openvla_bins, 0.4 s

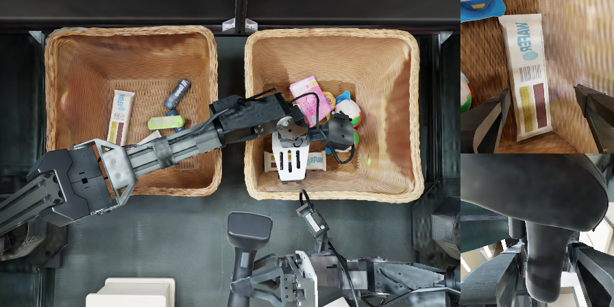R 10 196 553, -100 1 2, 2 5 100, 38. L 132 17 756, 29 38 88, -2 92 -39, 61. Camera 801, 0 -5 -100

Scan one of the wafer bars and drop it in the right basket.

128 128 128 128 128 128 0 103 135 65 133 135 169 248
